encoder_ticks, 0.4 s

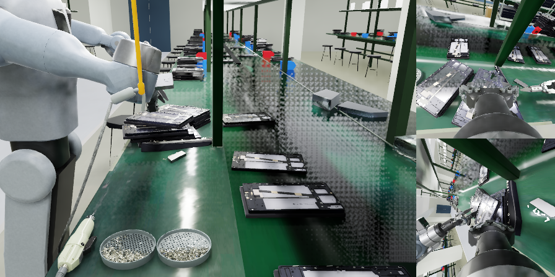R joints -164 -79 110 106 154 6 28, 293 319 146, 3 82 -57, 14 -57 -81, 0. L joints 156 -37 -109 -125 -88 36 6, 317 454 146, 61 -13 -78, -3 -99 14, 103. Camera 467 -961 472, 1 95 -32, 100 -1 0
183,1144,3300,3255,3804,2118,2370,0,3825,1630,812,622,1048,2456,2111,103

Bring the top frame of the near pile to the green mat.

131,1090,3275,3213,3825,2090,2277,0,3845,1615,830,717,1155,2384,2270,103
